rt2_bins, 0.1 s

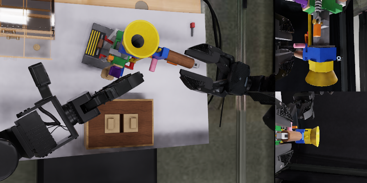R 381 -92 338, 26 96 3, 96 -27 6, 37. L 346 26 308, 49 -87 2, -4 0 100, 28. Camera 292 202 876, 4 -30 -95, -1 -95 30

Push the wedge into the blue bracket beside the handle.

0 128 128 128 128 128 128 134 128 128 128 128 128 128 170
